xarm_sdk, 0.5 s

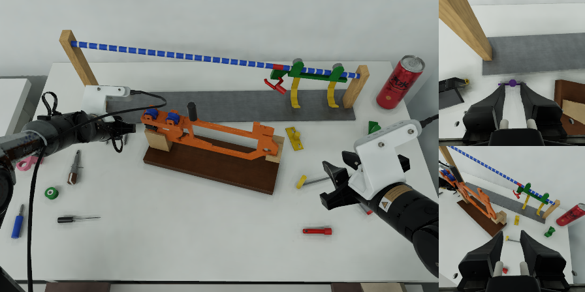R 249 -201 204, 76 26 -60, 41 -91 12, 31. L 435 268 36, 56 -3 -83, -4 -100 1, 27. Camera -4 -7 705, 50 2 -87, 1 -100 -1
right.set_servo_cartesian([249.4, -200.9, 203.7, 169.0, -52.4, 32.9])
right.set_gripper_position(296)
left.set_servo_cartesian([435.2, 267.5, 35.8, 179.5, -33.9, -2.2])
left.set_gripper_position(259)

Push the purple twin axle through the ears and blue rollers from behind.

right.set_servo_cartesian([249.4, -201.1, 203.5, 168.9, -52.2, 33.0])
right.set_gripper_position(287)
left.set_servo_cartesian([440.8, 270.0, 33.7, 180.0, -34.1, -2.6])
left.set_gripper_position(257)
